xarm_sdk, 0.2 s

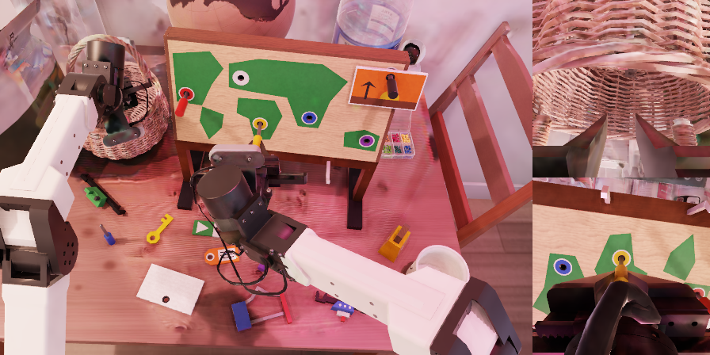R 428 -2 237, 95 -11 -28, 8 99 -12, 14. L 622 297 130, 61 23 -76, -40 92 -5, 25. Camera 0 4 849, 52 -3 -85, -1 -100 3
right.set_servo_cartesian([428.3, -2.1, 237.3, -156.5, 72.2, -162.0])
right.set_gripper_position(134)
left.set_servo_cartesian([622.1, 297.0, 129.9, -176.5, 40.3, -154.3])
left.set_gripper_position(239)

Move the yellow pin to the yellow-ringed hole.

right.set_servo_cartesian([435.8, -3.1, 235.3, -156.0, 72.2, -161.5])
right.set_gripper_position(0)
left.set_servo_cartesian([622.1, 297.1, 129.7, -176.5, 40.2, -154.3])
left.set_gripper_position(248)
